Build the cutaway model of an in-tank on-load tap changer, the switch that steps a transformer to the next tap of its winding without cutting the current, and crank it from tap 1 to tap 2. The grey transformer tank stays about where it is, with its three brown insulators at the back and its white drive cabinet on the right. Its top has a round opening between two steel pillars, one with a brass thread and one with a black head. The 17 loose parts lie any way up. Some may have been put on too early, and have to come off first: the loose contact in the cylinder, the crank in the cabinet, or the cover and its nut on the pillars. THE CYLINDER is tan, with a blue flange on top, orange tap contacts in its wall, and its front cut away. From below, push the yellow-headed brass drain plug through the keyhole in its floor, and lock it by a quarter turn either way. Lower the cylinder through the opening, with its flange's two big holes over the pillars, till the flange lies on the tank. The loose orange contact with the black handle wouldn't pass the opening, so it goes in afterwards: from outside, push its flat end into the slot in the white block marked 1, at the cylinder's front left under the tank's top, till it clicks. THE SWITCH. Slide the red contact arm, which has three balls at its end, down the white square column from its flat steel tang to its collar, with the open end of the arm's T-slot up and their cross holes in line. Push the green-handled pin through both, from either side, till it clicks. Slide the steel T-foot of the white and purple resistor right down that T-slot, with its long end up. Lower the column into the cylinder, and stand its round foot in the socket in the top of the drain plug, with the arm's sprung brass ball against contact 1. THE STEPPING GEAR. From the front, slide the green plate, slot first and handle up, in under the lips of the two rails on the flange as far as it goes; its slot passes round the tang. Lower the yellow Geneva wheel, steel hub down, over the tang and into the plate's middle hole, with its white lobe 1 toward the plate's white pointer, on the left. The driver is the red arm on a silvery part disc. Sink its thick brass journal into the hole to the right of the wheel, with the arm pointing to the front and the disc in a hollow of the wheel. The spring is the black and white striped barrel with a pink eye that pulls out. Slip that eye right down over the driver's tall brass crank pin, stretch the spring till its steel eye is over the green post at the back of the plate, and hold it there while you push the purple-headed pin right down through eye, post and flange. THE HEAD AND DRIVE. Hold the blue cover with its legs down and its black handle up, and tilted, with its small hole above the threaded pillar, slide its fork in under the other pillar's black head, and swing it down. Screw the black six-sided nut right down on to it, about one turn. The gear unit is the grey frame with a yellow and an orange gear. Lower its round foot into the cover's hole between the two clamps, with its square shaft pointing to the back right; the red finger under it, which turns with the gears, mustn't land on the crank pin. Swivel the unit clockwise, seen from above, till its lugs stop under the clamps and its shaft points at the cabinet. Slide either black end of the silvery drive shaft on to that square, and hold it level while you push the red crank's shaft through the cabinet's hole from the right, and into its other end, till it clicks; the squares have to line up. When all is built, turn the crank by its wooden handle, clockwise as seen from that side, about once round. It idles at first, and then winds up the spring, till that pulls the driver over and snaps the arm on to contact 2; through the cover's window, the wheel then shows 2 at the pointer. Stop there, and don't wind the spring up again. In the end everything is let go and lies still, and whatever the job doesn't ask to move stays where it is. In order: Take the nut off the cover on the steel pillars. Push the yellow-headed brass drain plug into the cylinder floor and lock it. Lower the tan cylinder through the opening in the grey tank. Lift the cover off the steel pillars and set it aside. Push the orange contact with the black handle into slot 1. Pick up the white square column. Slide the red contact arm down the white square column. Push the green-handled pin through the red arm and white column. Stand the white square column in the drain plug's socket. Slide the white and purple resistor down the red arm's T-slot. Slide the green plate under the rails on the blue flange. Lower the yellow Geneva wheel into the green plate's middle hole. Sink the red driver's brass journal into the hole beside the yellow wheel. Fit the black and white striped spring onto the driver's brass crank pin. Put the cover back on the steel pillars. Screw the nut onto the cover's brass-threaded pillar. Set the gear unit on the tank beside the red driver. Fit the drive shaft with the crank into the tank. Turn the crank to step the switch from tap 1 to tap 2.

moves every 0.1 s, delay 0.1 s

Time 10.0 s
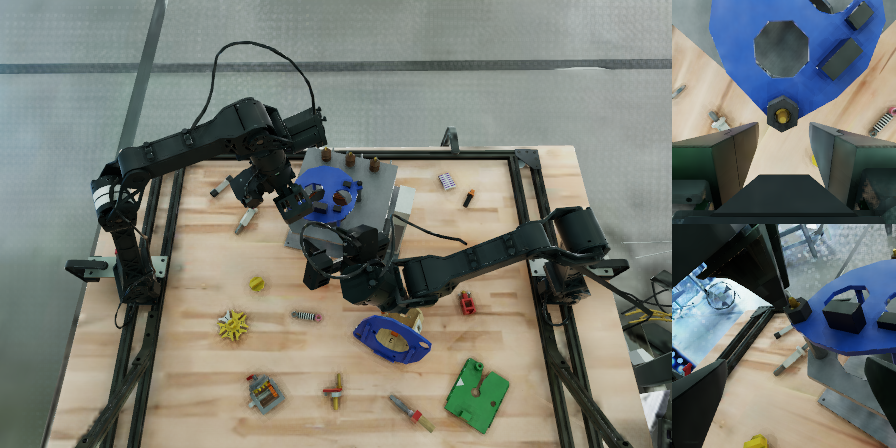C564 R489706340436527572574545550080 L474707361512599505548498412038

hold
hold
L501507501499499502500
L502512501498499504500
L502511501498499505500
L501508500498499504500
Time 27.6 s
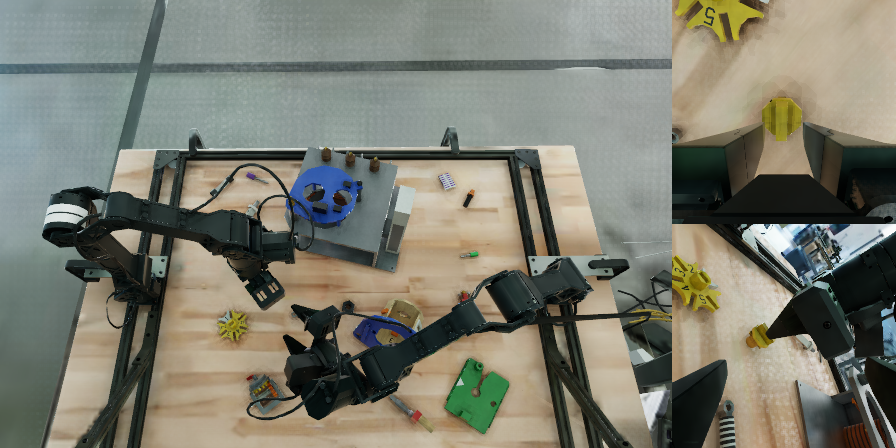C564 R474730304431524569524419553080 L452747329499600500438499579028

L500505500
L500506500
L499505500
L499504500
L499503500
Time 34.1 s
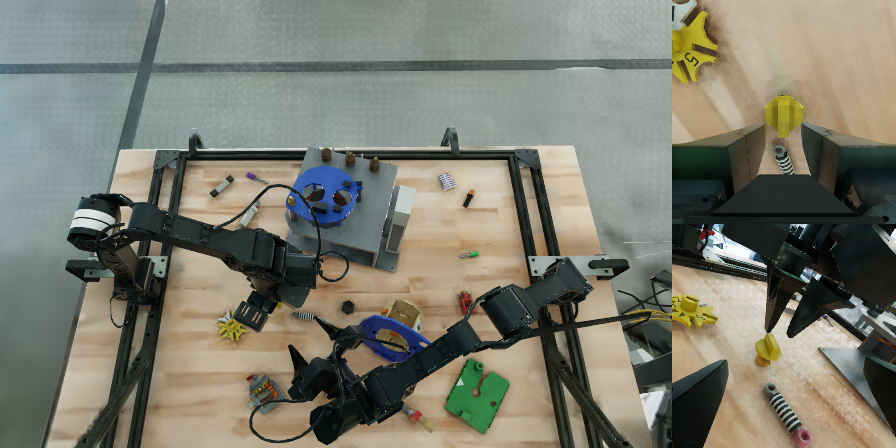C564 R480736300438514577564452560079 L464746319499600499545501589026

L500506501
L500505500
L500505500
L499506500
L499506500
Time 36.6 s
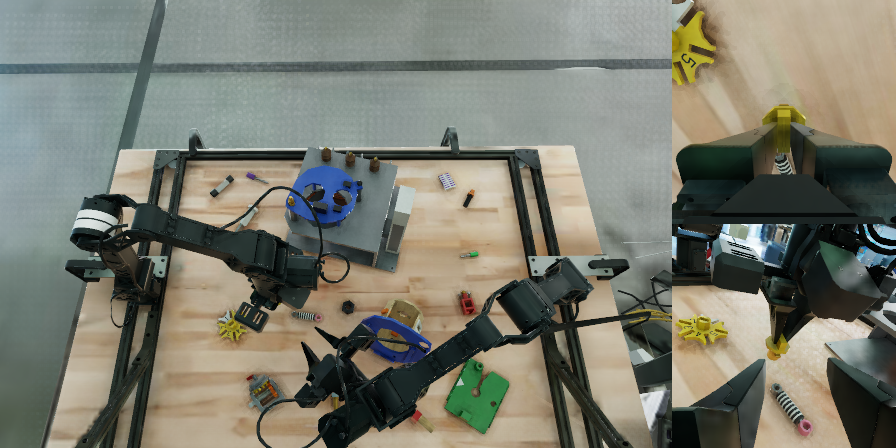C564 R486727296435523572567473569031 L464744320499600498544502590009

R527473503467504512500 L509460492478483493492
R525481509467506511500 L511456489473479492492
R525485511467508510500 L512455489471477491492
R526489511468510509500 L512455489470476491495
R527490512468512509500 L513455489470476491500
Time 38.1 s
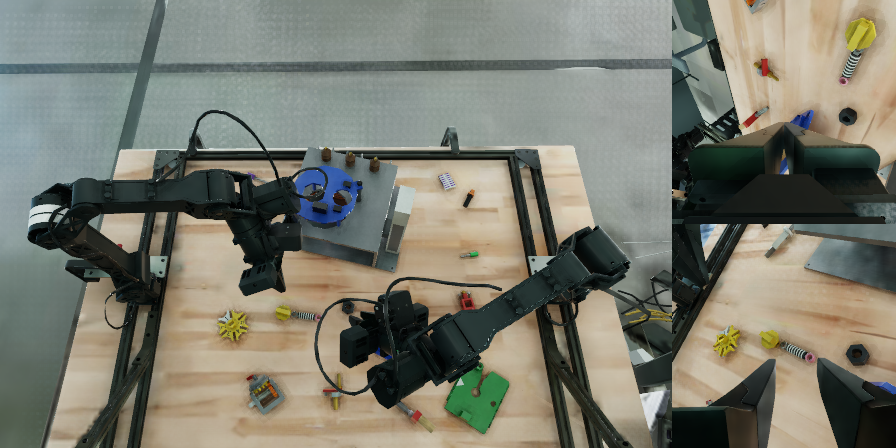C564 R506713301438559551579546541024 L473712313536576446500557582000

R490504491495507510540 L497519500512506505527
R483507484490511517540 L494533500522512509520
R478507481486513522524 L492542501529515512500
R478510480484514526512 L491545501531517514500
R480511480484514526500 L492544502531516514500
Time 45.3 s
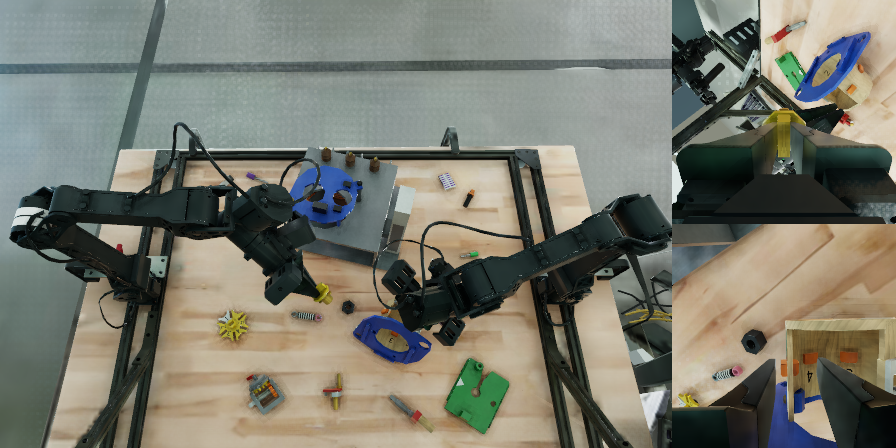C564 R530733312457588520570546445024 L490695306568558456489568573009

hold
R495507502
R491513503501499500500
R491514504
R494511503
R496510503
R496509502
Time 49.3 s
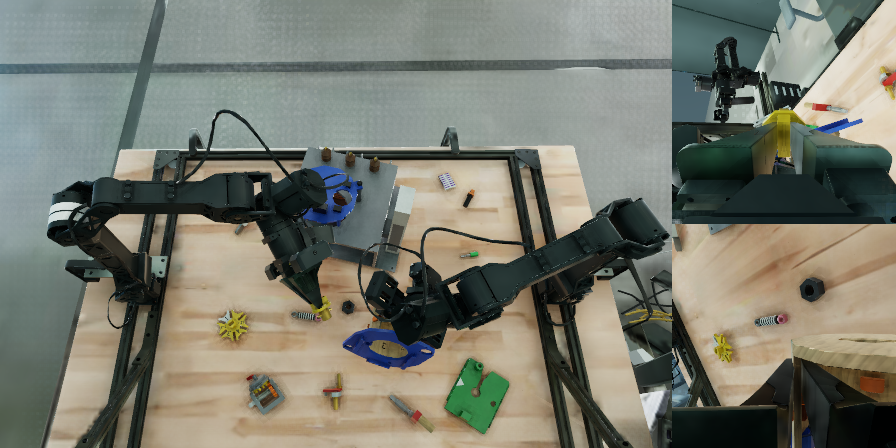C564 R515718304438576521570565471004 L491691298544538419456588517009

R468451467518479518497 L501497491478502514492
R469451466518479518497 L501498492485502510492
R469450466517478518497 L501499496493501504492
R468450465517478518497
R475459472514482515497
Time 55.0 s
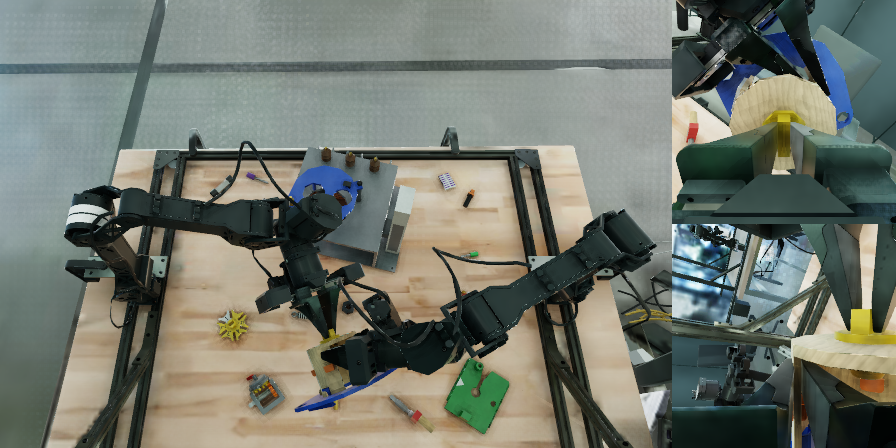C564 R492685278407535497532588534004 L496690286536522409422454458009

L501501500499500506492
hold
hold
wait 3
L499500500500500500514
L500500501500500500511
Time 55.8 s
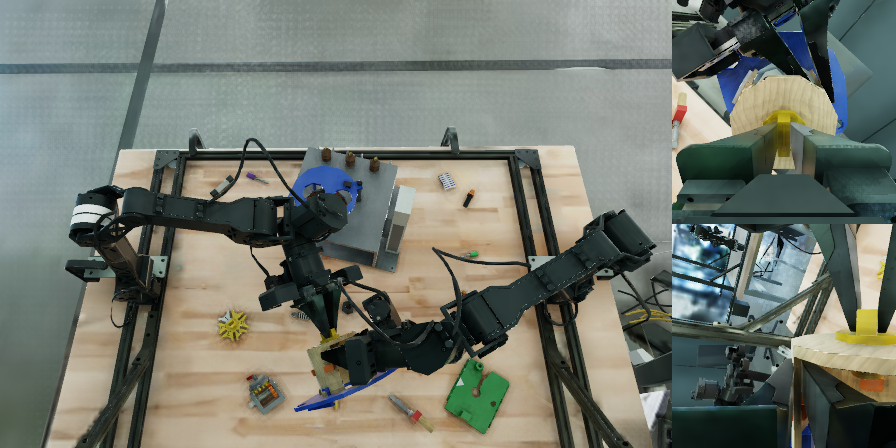C564 R492685278407536497533588534004 L496690286534523409428444458009

L500500500500500500509
hold
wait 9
L498499505
L496497510
L494499518504502497530
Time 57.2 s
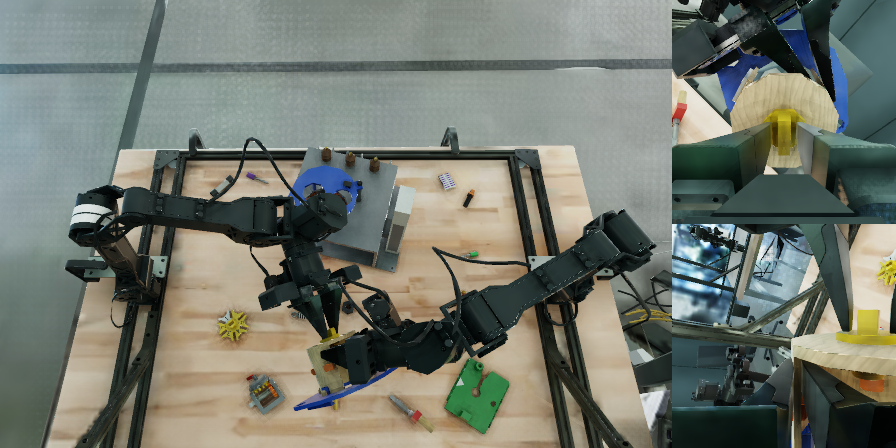C564 R492685278407535498533588534004 L496691287534524409429443458018

L492502523507505494530
L494514523515510489519
L496524519522515485500
R501507497507497497497 L497527516526517483500
R502514497513495495497 L498528516525516483500
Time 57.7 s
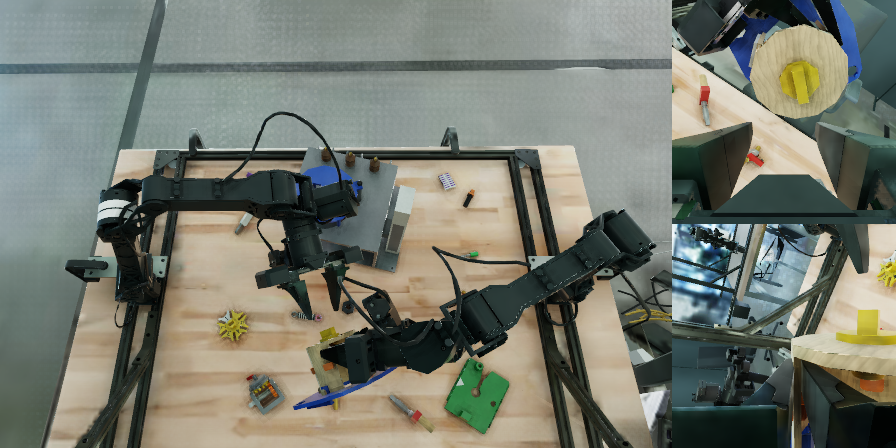C564 R492685279407536498533588535004 L493697297525540412414467461048

R503522496523490492497 L498527516525516483500
R504527494530486489497 L498528517525516483500
R501523492534482491497 L498522515520513487500
R498517490533480493497 L499516511515510490500
R495511488532479496497 L500507505508505495500
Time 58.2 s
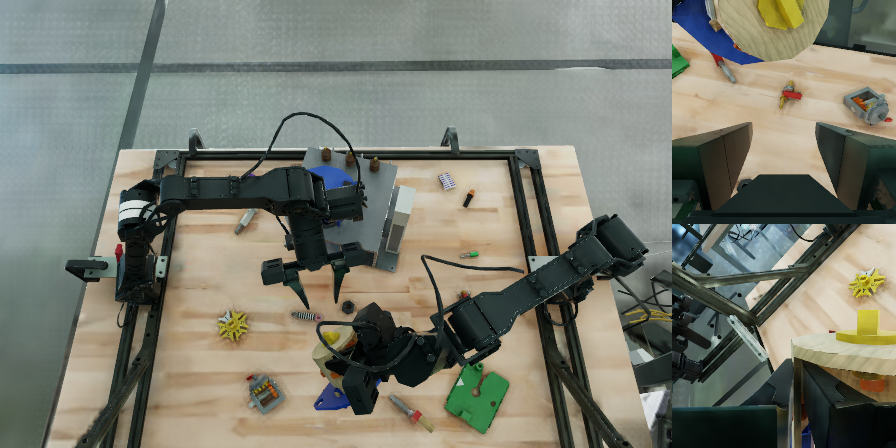C564 R493695276413549495529558576004 L492710305517567428402503479048

R494509487531478497497 L500502501502502498500
R493507486531477499497
R492506486530476499497
R492505484530475500497
R492505485530475501497
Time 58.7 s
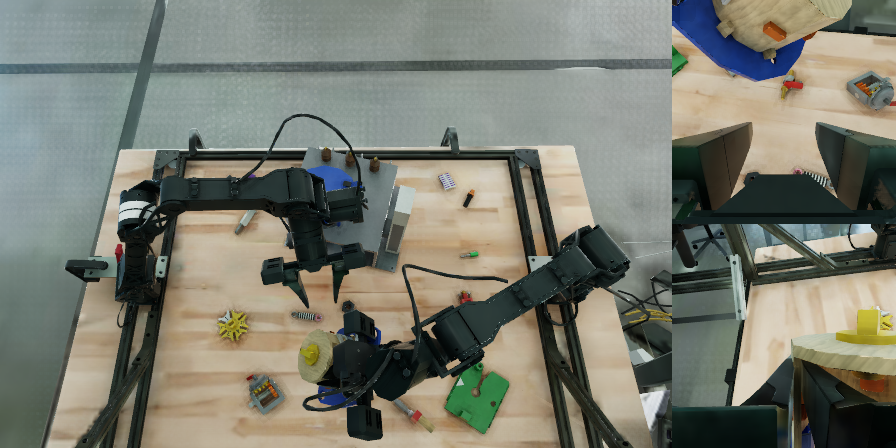C564 R490699269419557487492510599004 L491711305517569430402507483048

R492506488530475502497
R492508491530476502497
R493510494530476501497
R494513497530476501497
R495516502530476499497
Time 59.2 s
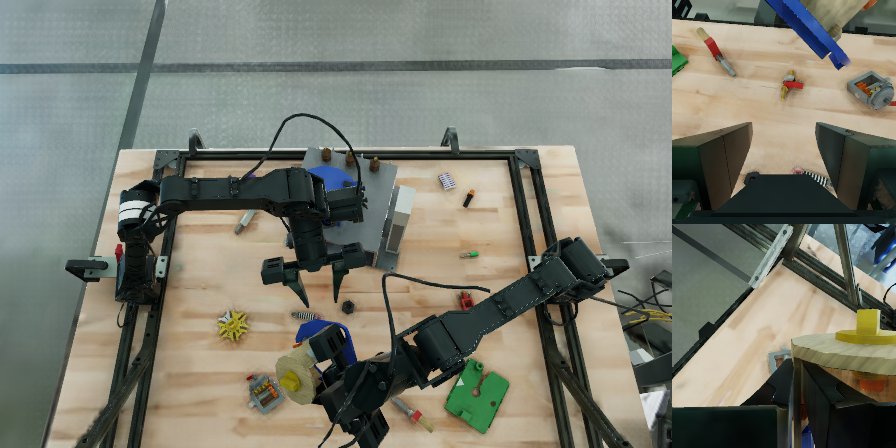C564 R487702264424563481450463579004 L491711305517569430402507483048

R495519506530476498497
R497522513530476497497
R499526517531477495497
R502530525531478492497
R504532532530478490497
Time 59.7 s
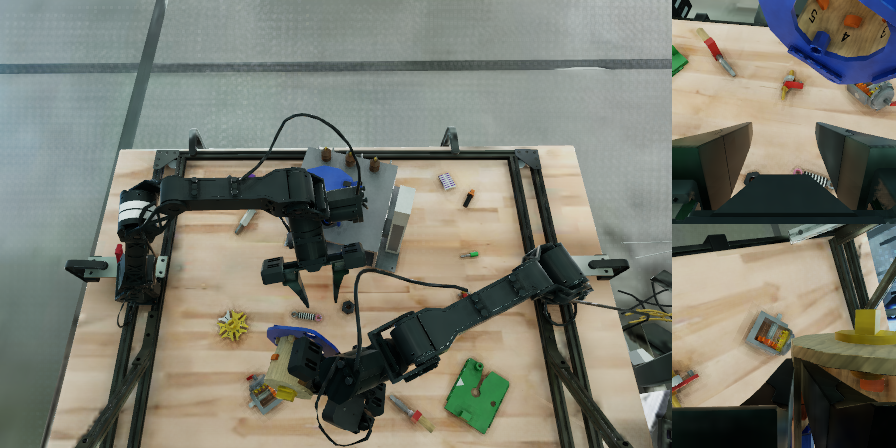C564 R486713270436575485424440525004 L491711305517569430402507483048

R508533536529478488497
R510532537528477486497
R510525528521481488497
R508518520515485491497
R505509510507493495497
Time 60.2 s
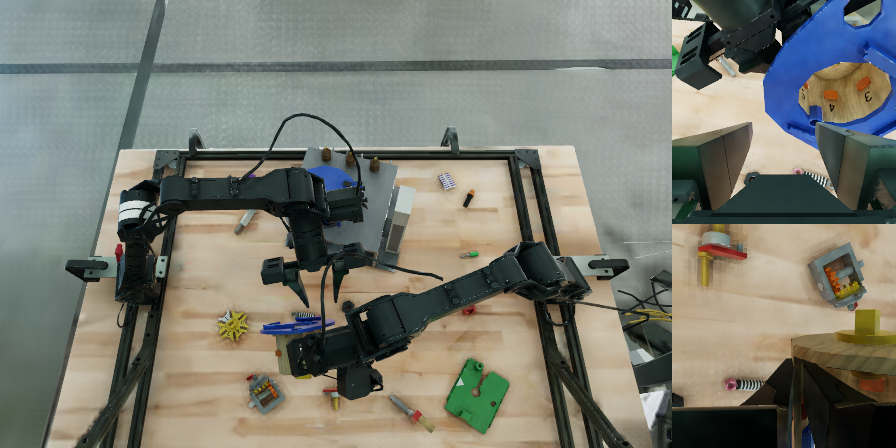C564 R490726286455589500414457471004 L491711305517569430402507483048

R502504503503497498497
hold
hold
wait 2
L502506494
L503510489501499500500
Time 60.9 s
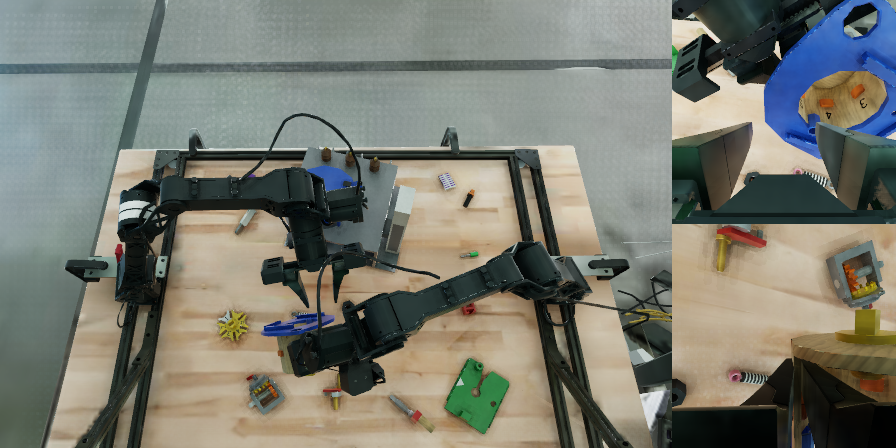C564 R491728288458591501415461465004 L491711305517569430402507483048

L502510489
L502508492
L502507493
L502506494
L501504496
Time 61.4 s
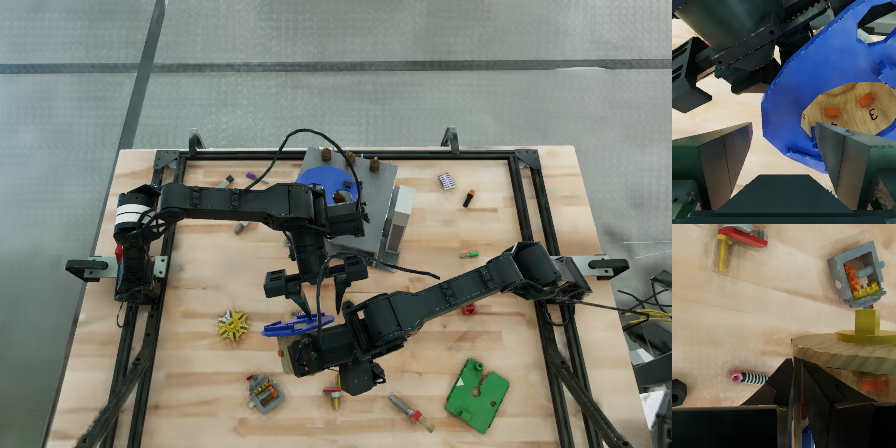C564 R491728288458591501415461465004 L493715301518570431402507482048

L501503498
L501503497
L501505497
L500505496
L500503498
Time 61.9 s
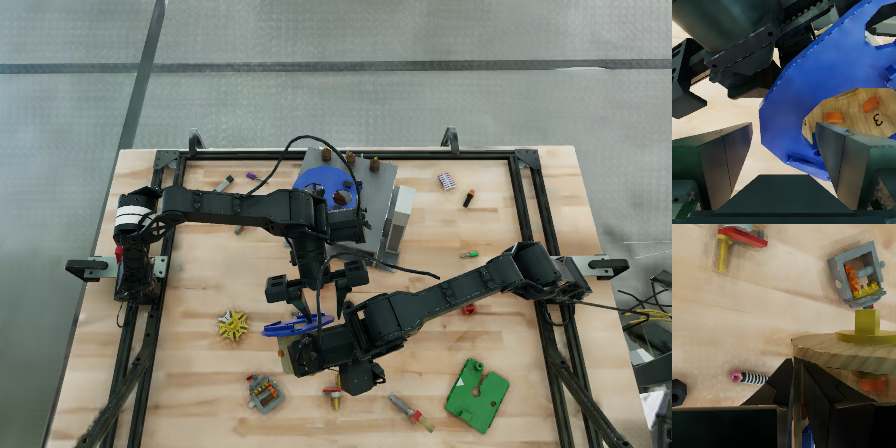C564 R491728288458591501415461465004 L493717299518570431402507482048

L501503499
L501501499
hold
hold
L500501500500500500460
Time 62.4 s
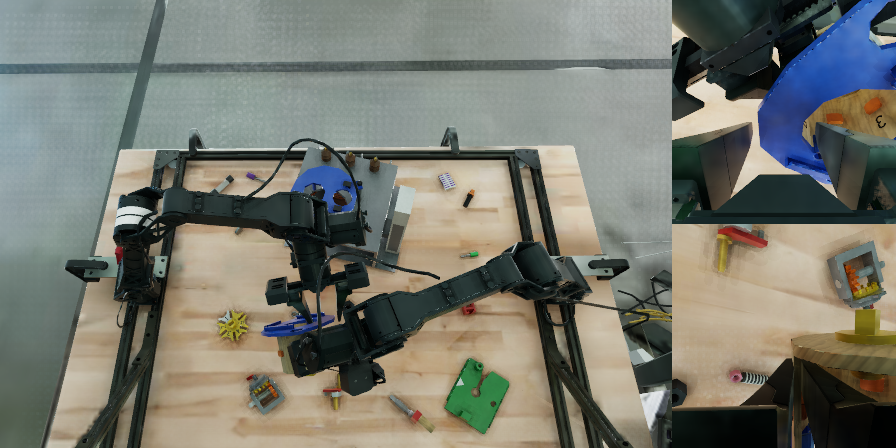C564 R491728288458591501415461465004 L493717298518570431402507482048

L500501500500500500460
L500501500500500500465
L500501500500500501469
L500500500500500500469
L500500499500500500469
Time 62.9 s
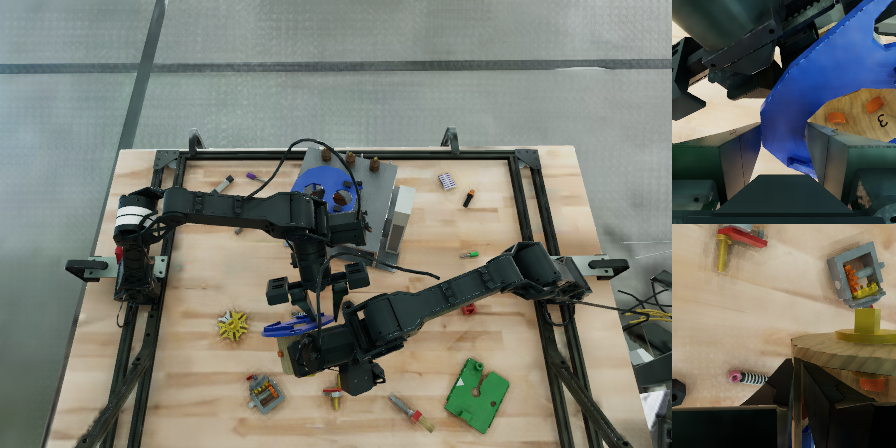C564 R491728288458591501415461465004 L493718298518570431402507482032

hold
hold
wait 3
R500499500500500500514
R500499500500500500511
R500500501500500500508
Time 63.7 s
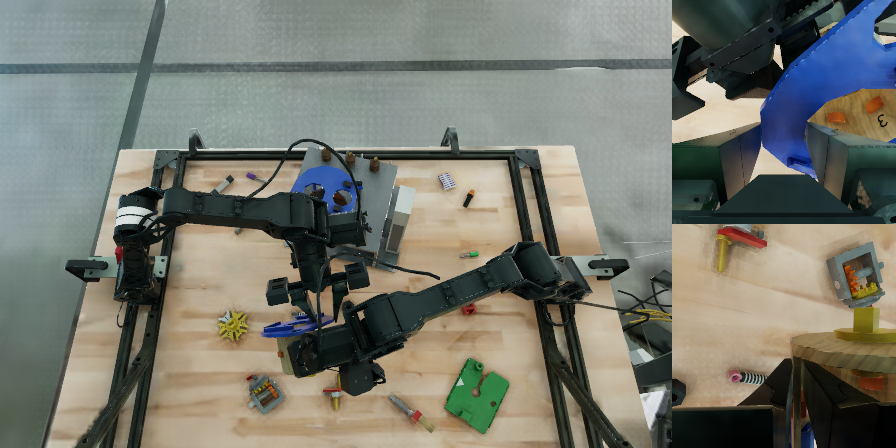C564 R490727288458591501415461465010 L493718298518570431402507482032

hold
R500502500
hold
hold
R501502499
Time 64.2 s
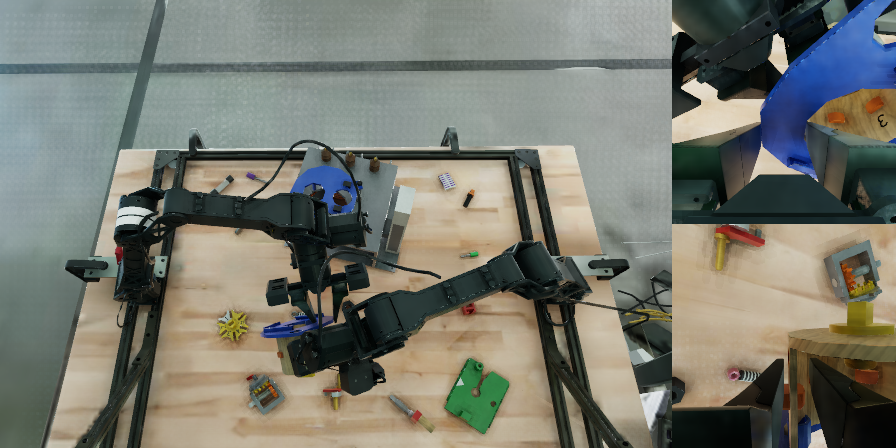C564 R490727288457590501415461465015 L493718298517570431402507482032

R501503499
R500502500
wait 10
R506491500
R511481500
R513475499
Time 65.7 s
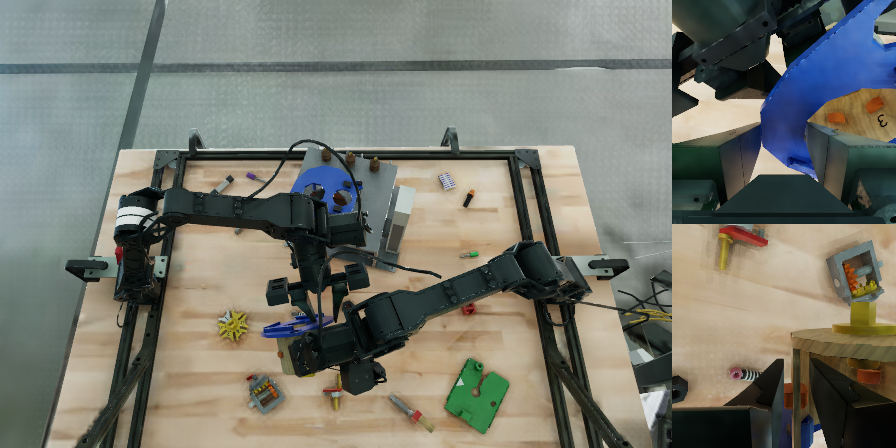C564 R492725288458591502415461465015 L493718298518570431402507482032

R513475499
R507484500
R503495500
hold
hold
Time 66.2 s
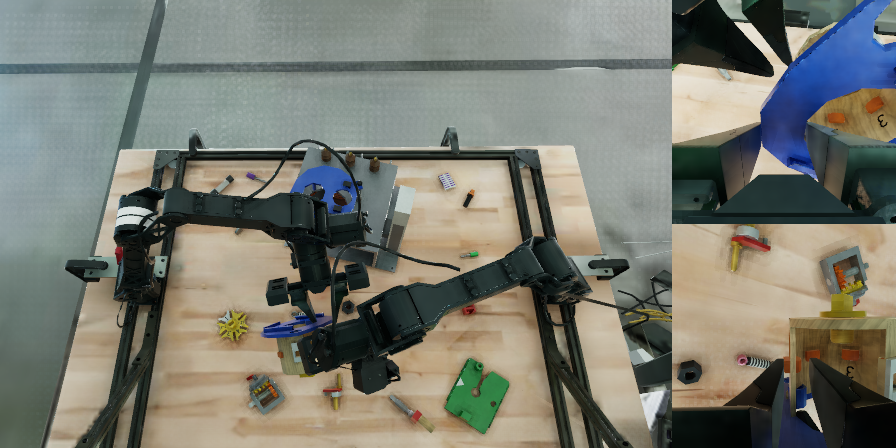C564 R496718287458591501415461464015 L493718298518570431402507482032

hold
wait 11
L494496500502504495490
L488493499505509490490
L478490498509516483490
L471489498511521478490
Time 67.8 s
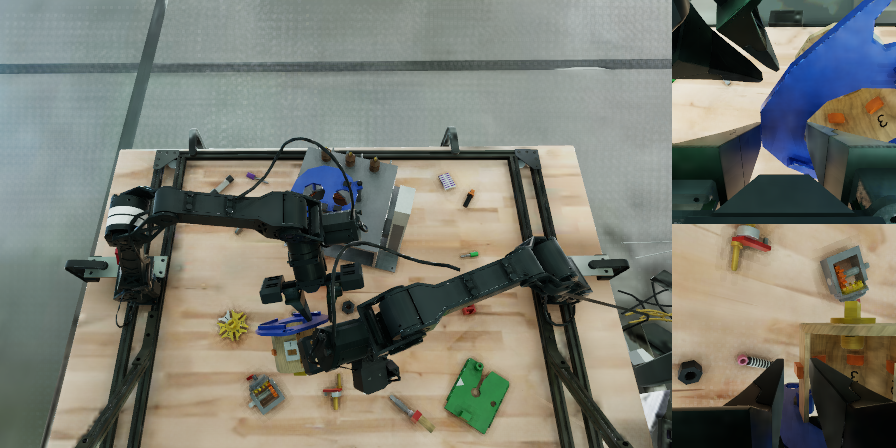C564 R496718287458591501415461465015 L490716298519571432402517490032

L467489500512523477490
L467492500513524477490
L469494506514523478490
L469496509516522478490
L472498517519521479490
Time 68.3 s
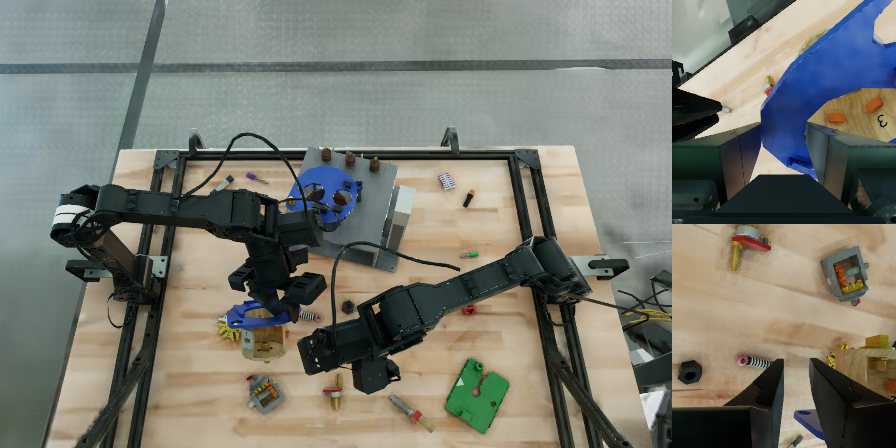C564 R496718287458591501415461465015 L474711299522578441421550535032

L474500523521519480490
L476500532523517482490
L477500538526516484490
R498497509496507501518 L478500547529514488490
R496494519493514502518 L478499552531512490490
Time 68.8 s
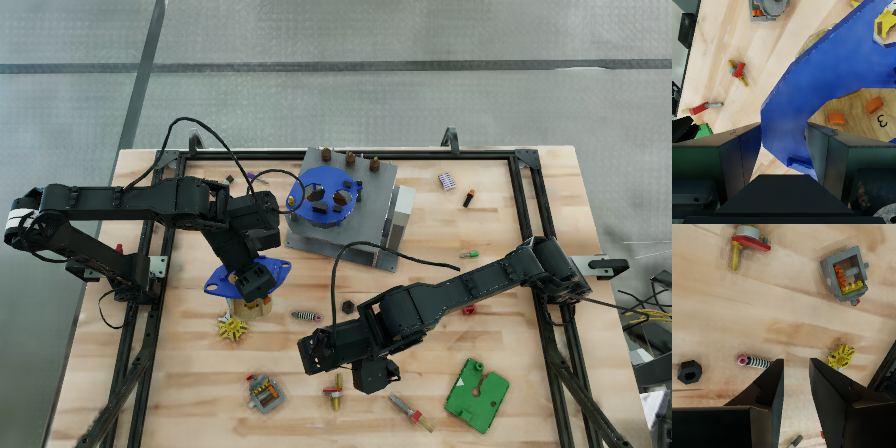C564 R496717288458591501415461466018 L462710314533588465455547576032

R496490532487524504511 L475497555533511494490
R496487539483530506500 L472496556533510496490
R498487542482533506500 L476495545527508499490
R499486542482532506500 L481496534520506501490
R500488542481532507500 L490497516510503501490
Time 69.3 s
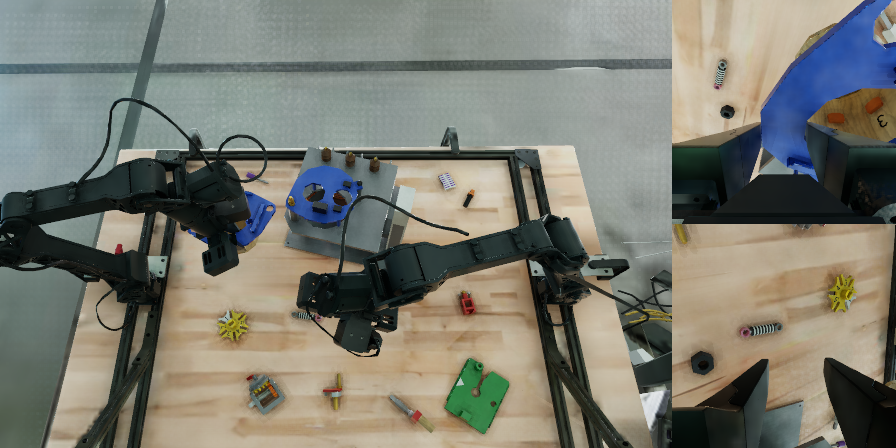C564 R493712305451587503414451517032 L450708338537593505473505596032

R500489542480532507500 L496499506504500500490
R500491542480532508500
R500493542480531508500
R501495543480531509500
R502496543480531509500
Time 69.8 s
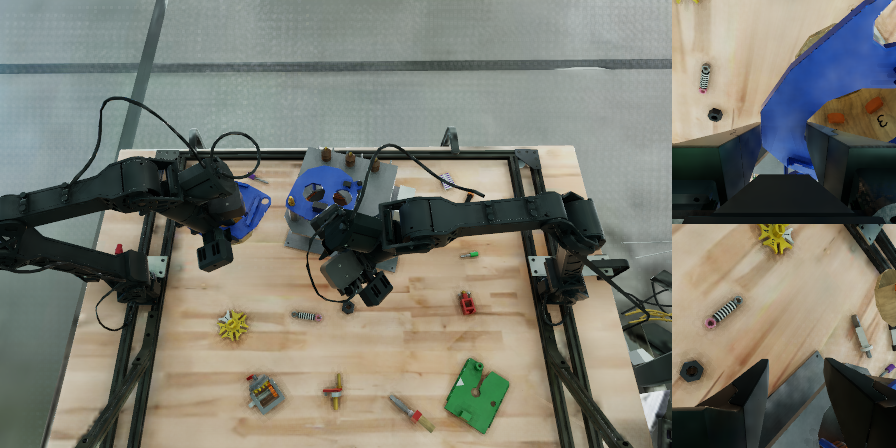C564 R493707326442581506448457574032 L448708341537592510474500597032

R502498543479531509500
R502499543479530510500
R504500543479530511500
R506500544479530511500
R505499535483523509500
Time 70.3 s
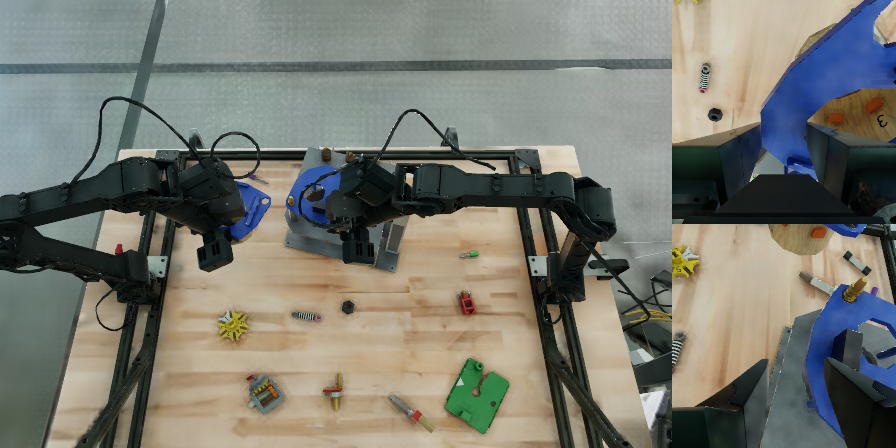C564 R494706348434574514502484599032 L448708341537592510474500597032

R503498526487517508500
R501499512494508504500
R501500504498503501500
hold
hold
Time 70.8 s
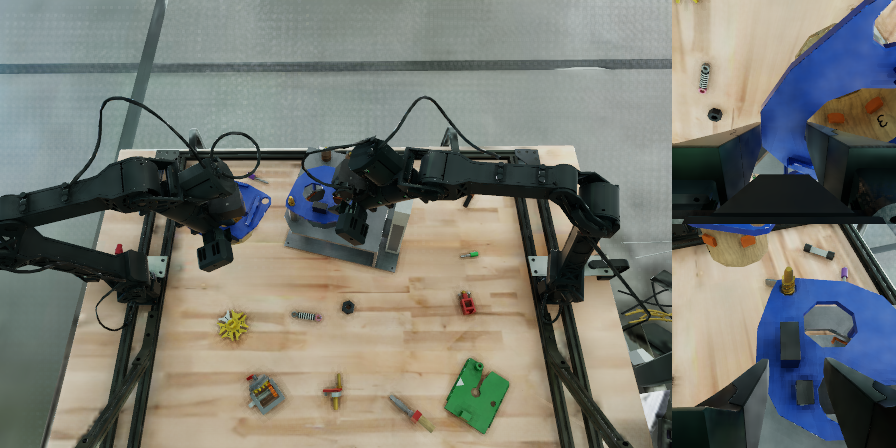C564 R495706356431571517524499597032 L448708341537592510474500597032

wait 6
R493506502500499500500
R488510503
R488511503501499500500
R490510502
R492508502
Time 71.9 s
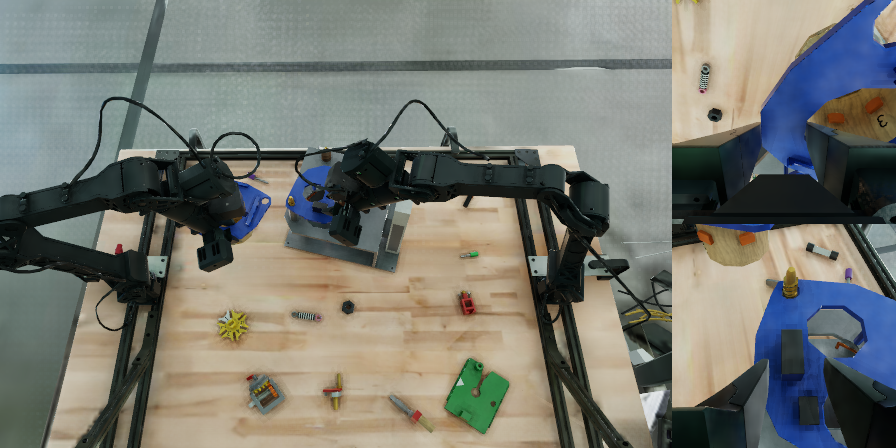C564 R491709357431571517523499597032 L448708341537592510474500597032

R493507501
R495505501
R496504501
R496504500
R496504501
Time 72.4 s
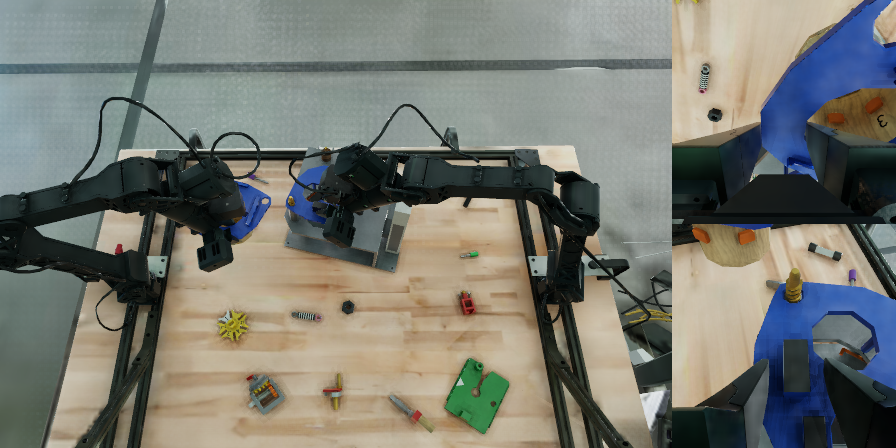C564 R489712358431570517523499597032 L448708341537592510474500597032

R496504500
R497503501
R498503501
R498502501
R498502500
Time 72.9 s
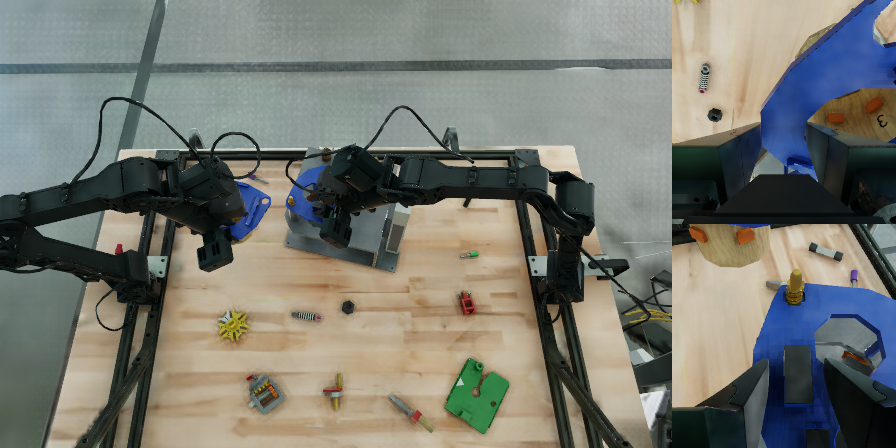C564 R487713358431570517523499597032 L448708341537592510474500597032

hold
R500501499500499500468
R500501500500500500468
R500501500500500500481
R500501500500500500487
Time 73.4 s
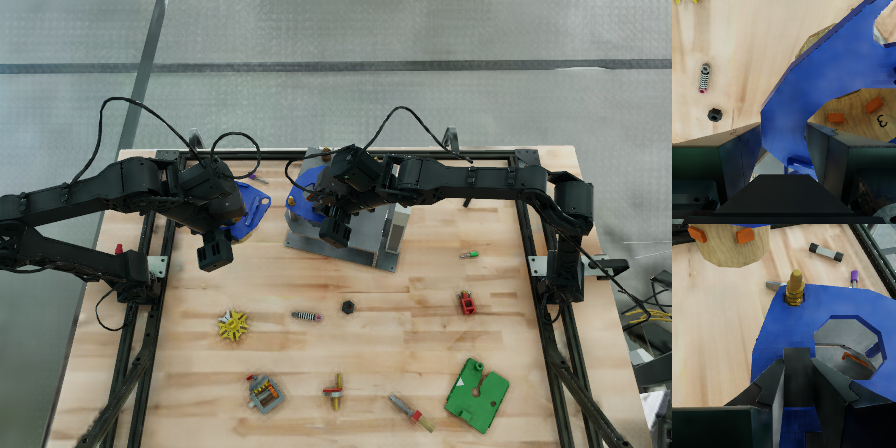C564 R487714358431570517522499597014 L448708341537592510474500597032

R500501500500500500487
R500501500500500500487
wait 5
R500498500499501502490
R500496500498501504490
R500496501498501504490
R500495500498501504490
R500494499498501505490
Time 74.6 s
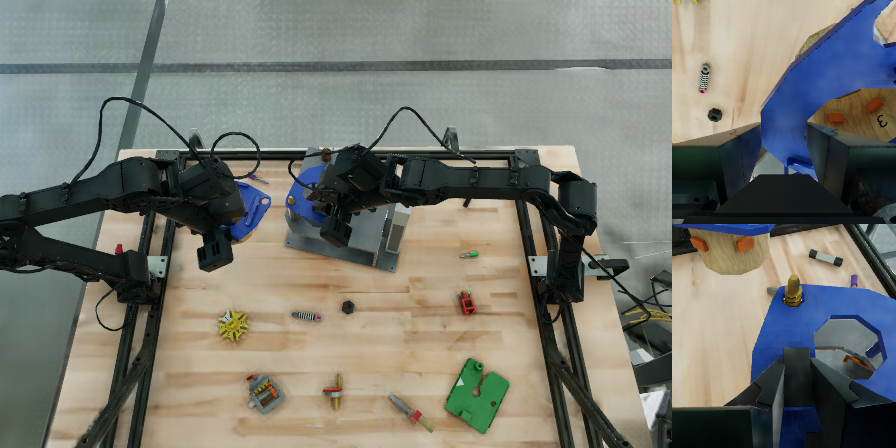C564 R487713358428568516524501597014 L448708341537592510474500597032

R500494500498500506490
R501494500499500506490
R500494499499500505490
R500495500498500505490
R500495499498500505490
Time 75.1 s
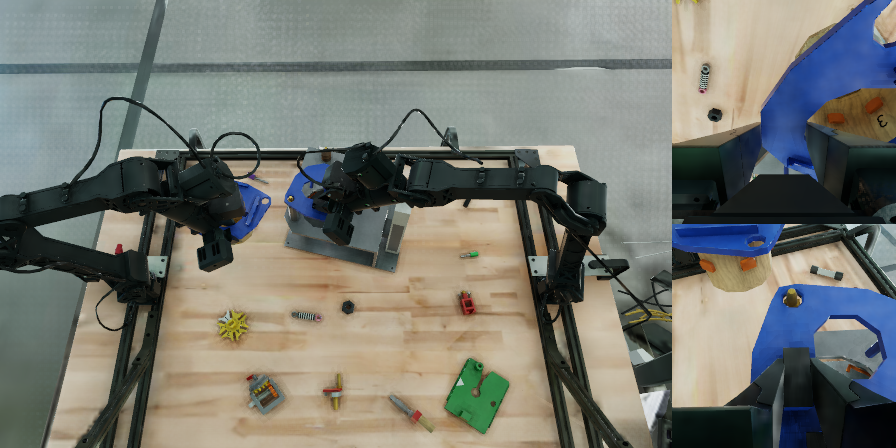C564 R487710358423561515524506597014 L448708341537592510474500597032

R500493500498500506490
R501494500499499505490
R500495499499499505490
R500494499499500505490
R500494499498500505490
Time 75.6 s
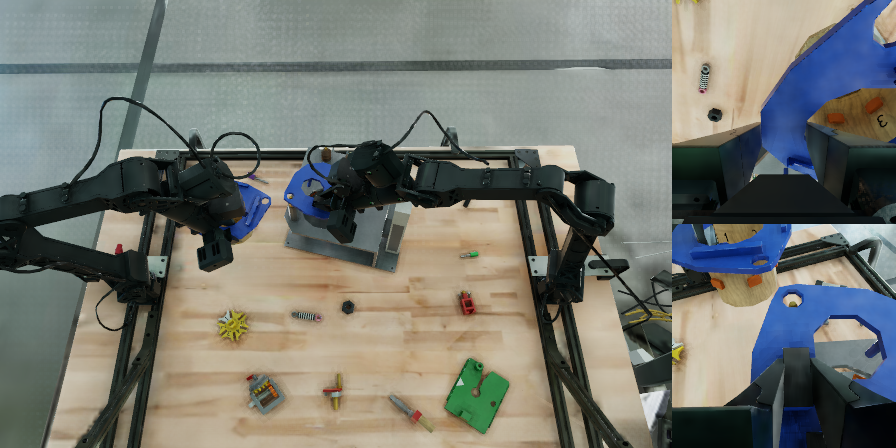C564 R487708358417555514523511597014 L448708341537592510474500597032

R500494500498500505490
R500494500499500505490
R500494499499500505490
R500494499499499505490
R500495500498499504490
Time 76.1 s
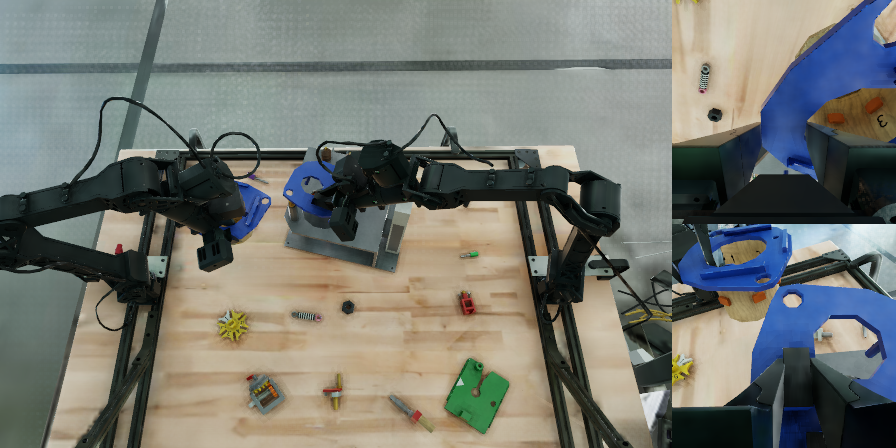C564 R487705358413548513522515596014 L448708341537592510474500597032

R500494500498500504490
R500493500499500505490
R500493500499500505490
R500493499499500504490
R500494500
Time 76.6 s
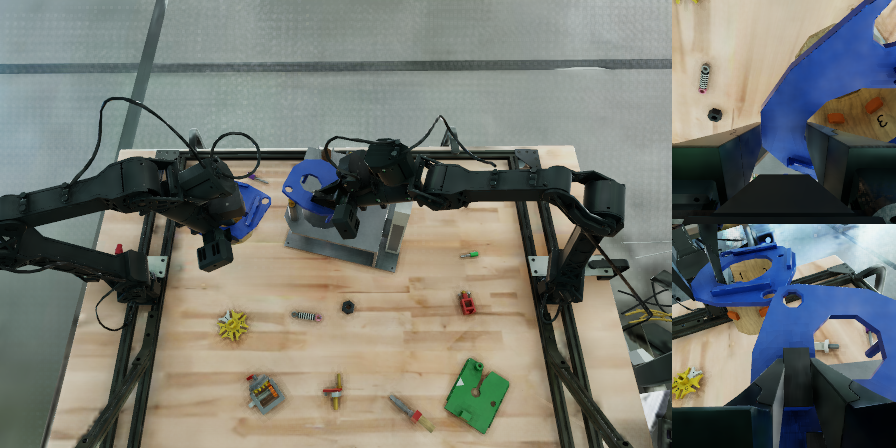C564 R487703358410542511521519596014 L448708341537592510474500597032

R500495500
R500494499500500502490
R500493499
R500493499
R500493500
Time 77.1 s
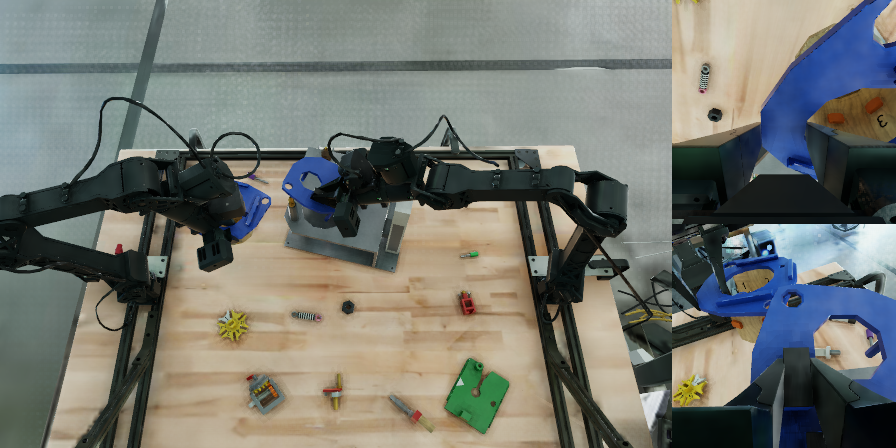C564 R487700358409540511521520596014 L448708341537592510474500597032

R500493500
R500493499
R500496499
R500497499
hold
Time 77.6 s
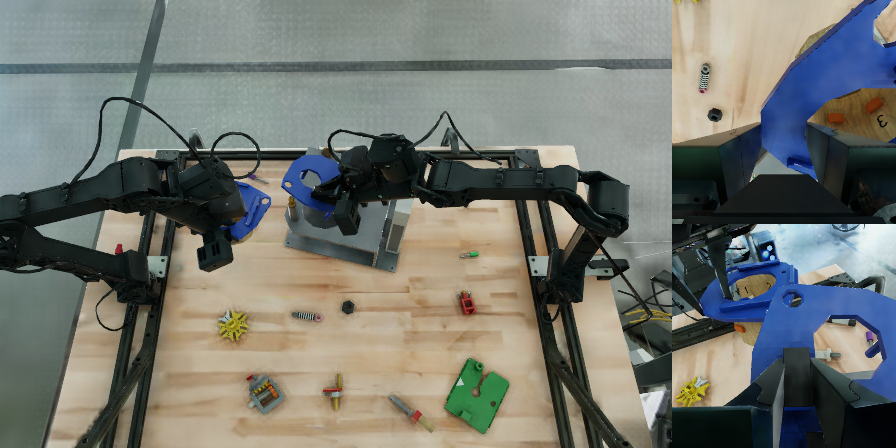C564 R487698358409540511521520596014 L448708341537592510474500597032

hold
R499493500
R499487500
R501469487510494502490
R504455474520488504490
R507449463528484506490
R510451461530484506490
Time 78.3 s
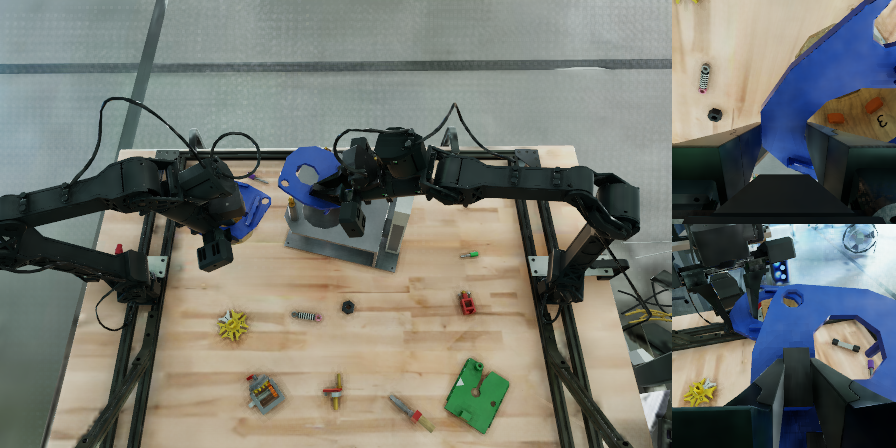C564 R487685352406534507509504599014 L448708341537592510474500597032

R512476458530482501490
R513499454530480496490
R514527455528478491490
R515540457526477488490
R518549460522477487490
